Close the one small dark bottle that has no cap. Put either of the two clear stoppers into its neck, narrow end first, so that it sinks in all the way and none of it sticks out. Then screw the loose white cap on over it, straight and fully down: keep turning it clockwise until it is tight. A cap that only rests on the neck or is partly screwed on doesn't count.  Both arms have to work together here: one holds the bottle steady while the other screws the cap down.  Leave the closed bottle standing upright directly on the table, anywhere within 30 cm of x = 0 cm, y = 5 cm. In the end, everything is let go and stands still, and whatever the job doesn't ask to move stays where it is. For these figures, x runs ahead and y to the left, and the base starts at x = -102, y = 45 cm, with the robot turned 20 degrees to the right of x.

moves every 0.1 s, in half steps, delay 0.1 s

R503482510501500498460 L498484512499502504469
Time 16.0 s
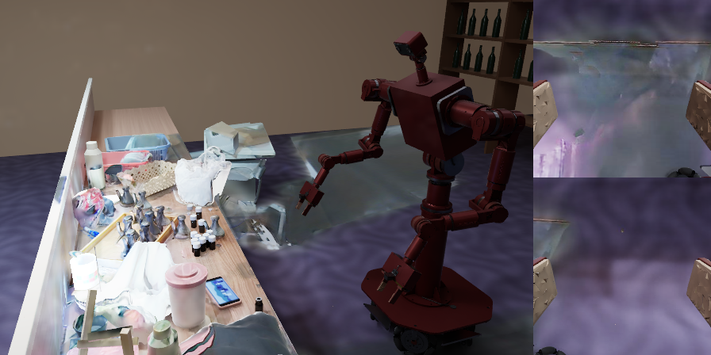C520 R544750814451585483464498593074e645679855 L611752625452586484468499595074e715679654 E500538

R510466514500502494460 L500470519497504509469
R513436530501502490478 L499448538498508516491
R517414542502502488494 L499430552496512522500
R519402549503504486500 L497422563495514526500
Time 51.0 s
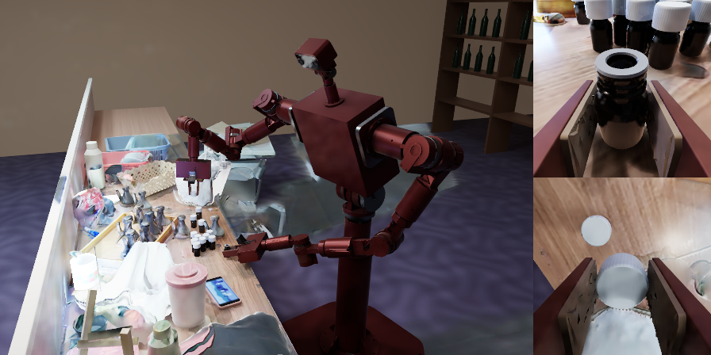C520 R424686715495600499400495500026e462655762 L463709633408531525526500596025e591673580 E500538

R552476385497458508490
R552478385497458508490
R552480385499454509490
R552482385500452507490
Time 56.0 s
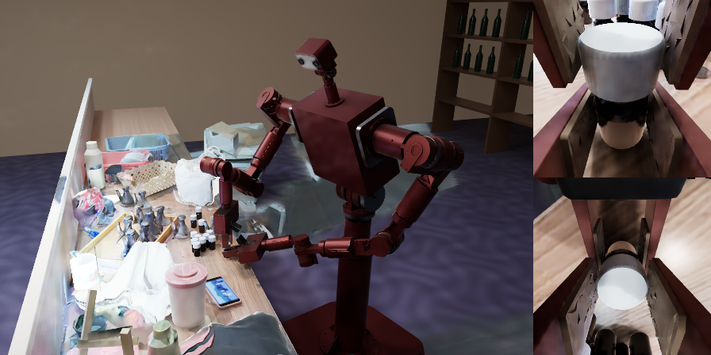C520 R465702632500600500473500404026e488668687 L463709632408531525526500597025e591673580 E500538

R500500500500520500490
R500502500500528500490
R502502501500536500490
R502502501500542500490
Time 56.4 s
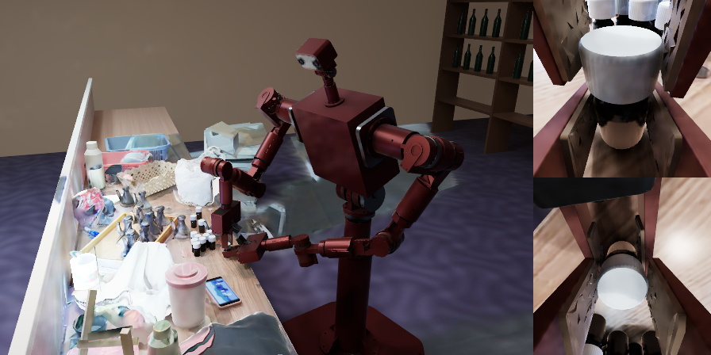C520 R465702632500600500457500410026e490668686 L463709632408531525526500597025e591673580 E500538

R502502501500544500490
R502502501501542498490
R500502500501542498490
R500502500500544500490
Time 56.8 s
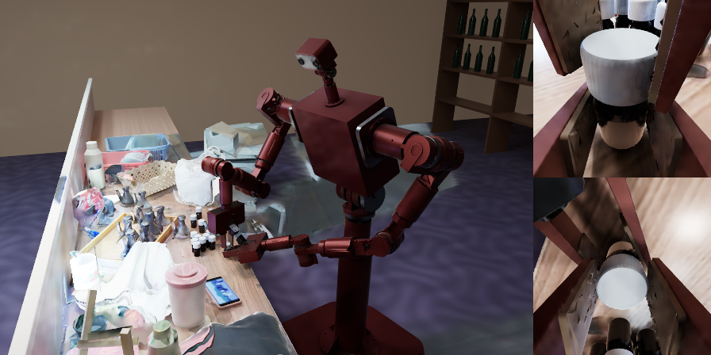C520 R465703632500600500433500425026e494668685 L463709632408531525526500597025e591673580 E500538

R500504500500544500490
R502502501500542500490
R500500500500500500490
R500500500500500500490
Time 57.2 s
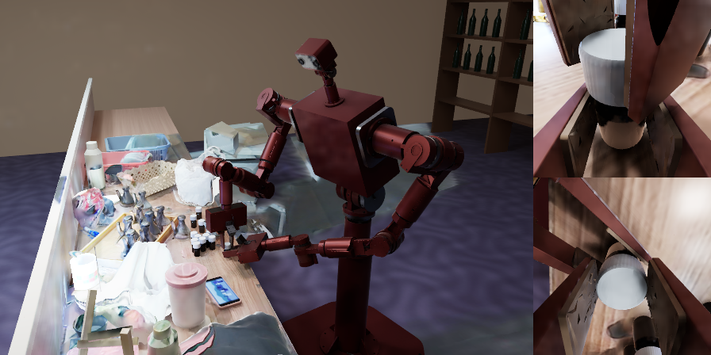C520 R465703631500600499414499449026e498668683 L463709632408531525526500597025e591673580 E500538

R500500500500512500490
R502500501
R502496501
hold
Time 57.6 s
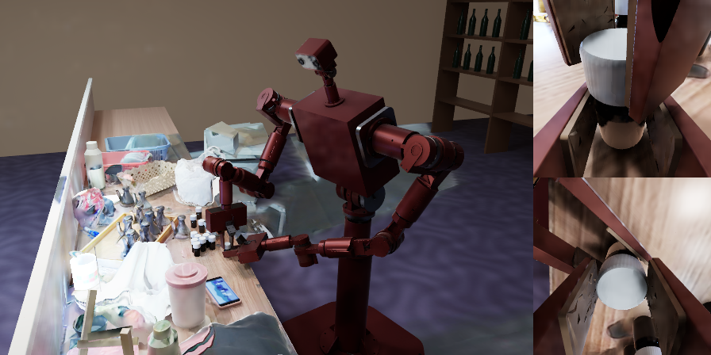C520 R465703631500600500413499451026e498668682 L463709632408531525526500597025e591673580 E500538

hold
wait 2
R500500500500512500490
R500500500500522500490
R500502500500530500490
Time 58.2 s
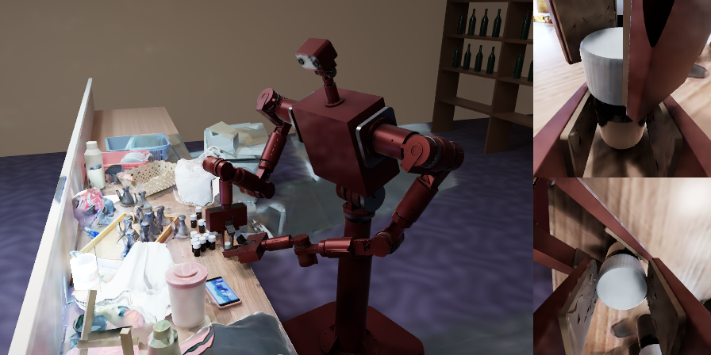C520 R465703632500600500410500456026e499667682 L463709632408531525526500596025e591673580 E500538

R500500500500536500490
R500500500500536500490e496500502
R500500500500536500490e489502505
R500500500500534500490
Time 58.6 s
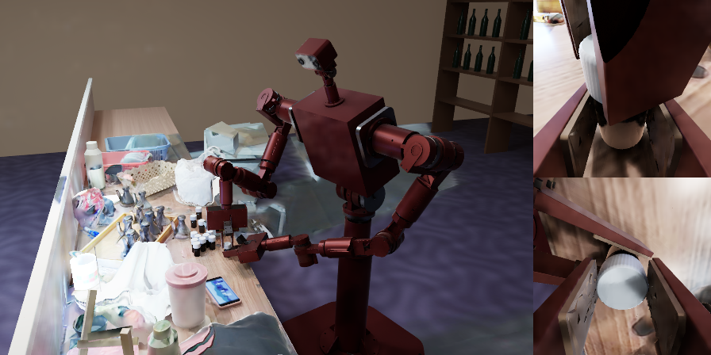C520 R465703632500600500402499482026e501667681 L463709633408531525526500596025e591673580 E500538

R500500500500536500490
R500500500500536500490
R501502498498536499490e496500502
R501502498498538499490e492502504
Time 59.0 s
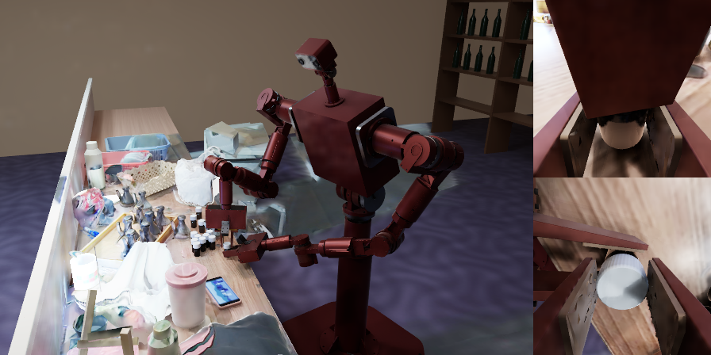C520 R465703632499600500400500509026e502667681 L463709633408531525526500596025e591673580 E500538

R500500500500500500490
R500500500500500500490
R500500500500510500490
hold
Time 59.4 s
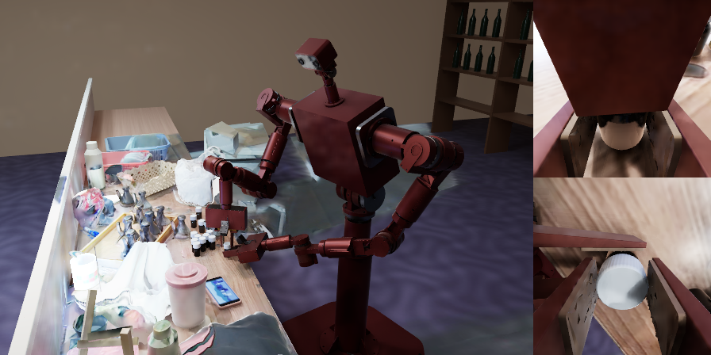C520 R465703632500600500402500518026e501667681 L463709633408531525526500596025e591673580 E500538

hold
hold
R500500500500512500490
R500502500500522500490
R500500500500500500490
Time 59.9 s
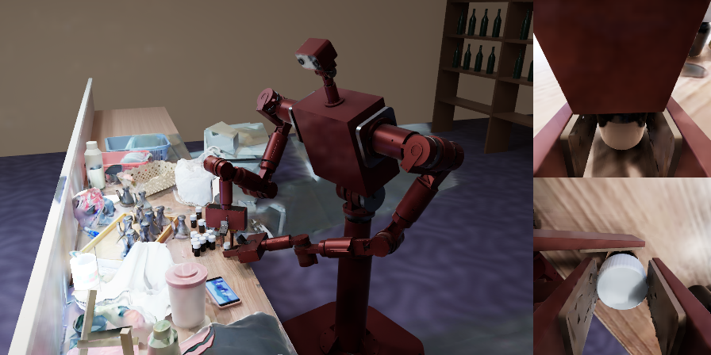C520 R465703632500600500403500524026e501667681 L463709633408531525527500596025e591673580 E500538

R500500500500500500490
hold
hold
hold
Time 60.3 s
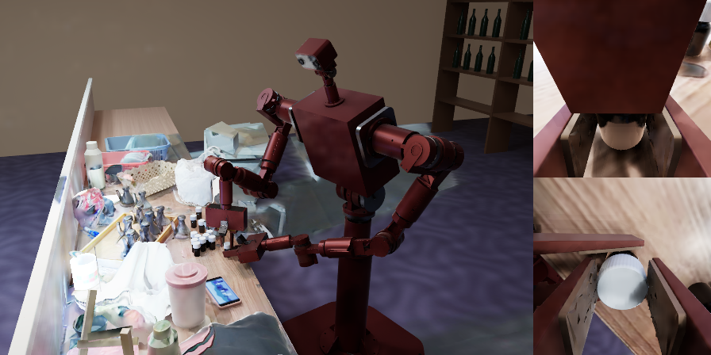C520 R465703632499600500403500526026e502667681 L463709633408531525526500596025e591673580 E500538

hold
R500500500500500500514
R500500500500500500514
R500500500500500500506
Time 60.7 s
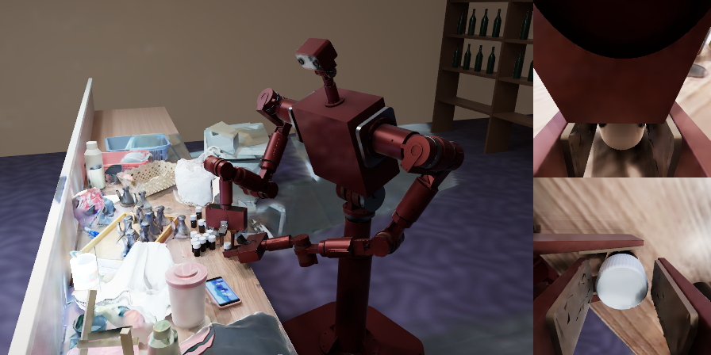C520 R465703632499600500404500527032e502667681 L463709633408531525526500596024e591673580 E500538

hold
hold
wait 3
R500486500 L500500500500500500519
R500474500 L500500500500500500519
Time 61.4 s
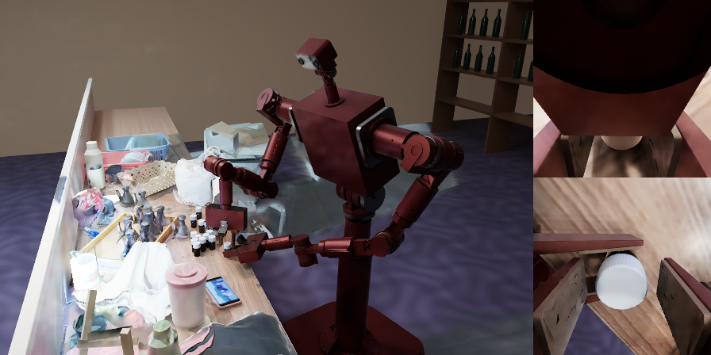C520 R465702632500600500404500527038e501667681 L463709633408531525526500596029e591673579 E500538

R500456500 L500500500500500500508
R500446500e464486488 Le490498479
R498454499e464488493 L512494496e502504475
R497466501 L521486490
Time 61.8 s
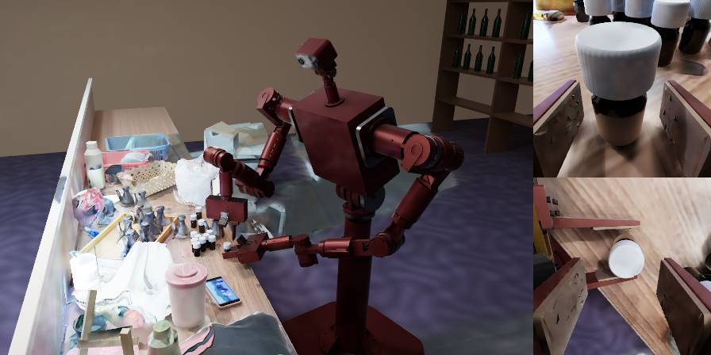C520 R465693632500600500404500527038e498665678 L463709632408531525526500596043e591674578 E500538

R500478500 L544478488
R500486500 L558468485
R500494500 L553476485
L542480487e529508464
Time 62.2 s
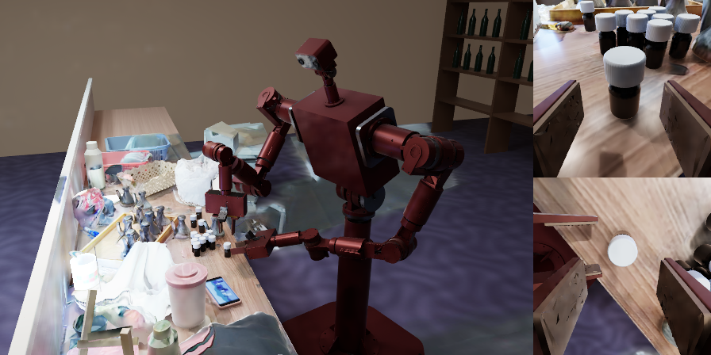C520 R465689632500600500404500527038e495663677 L472704630408530525526501596043e600676574 E500538

L529488493e514504468
L515494496
Re489502505 L506496499
Re489502505
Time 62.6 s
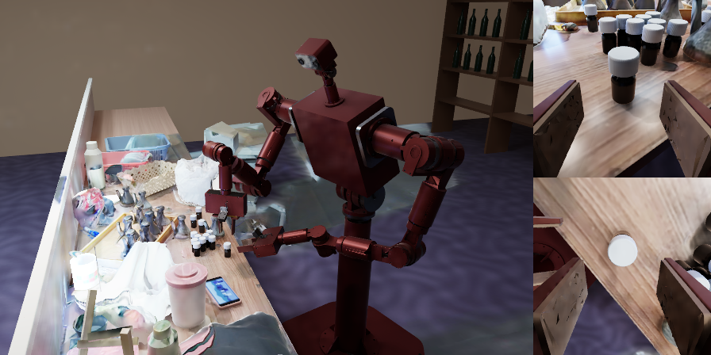C520 R465689632500600500404500527038e495663677 L477701628408531525526500597043e603678570 E500538

hold
hold
hold
hold
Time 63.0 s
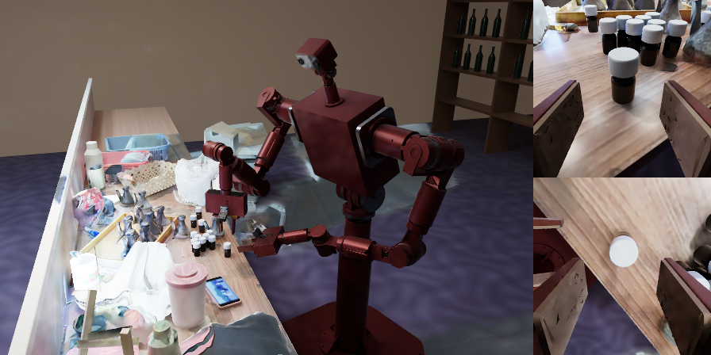C520 R465689632500600499404500527038e494663678 L477701628408531525526500597043e604678570 E500538

hold
hold
hold
hold
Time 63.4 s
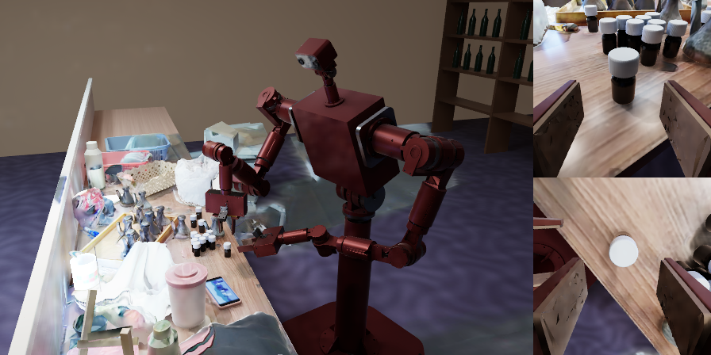C520 R465689632500600499404500527038e494663678 L477701628408531525526500597043e604678570 E500538

hold
hold
hold
hold
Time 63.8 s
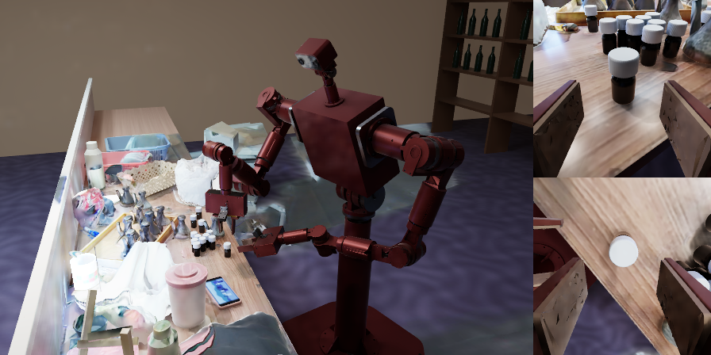C520 R465689632500600499404500527038e494663678 L477701628408531525526500597043e604678570 E500538

hold
hold
hold
hold
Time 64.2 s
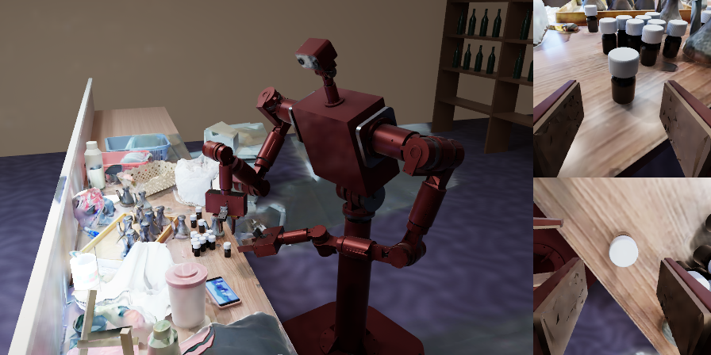C520 R465689632500600499404500527038e494663678 L477701628408531525526500597043e604678570 E500538

done
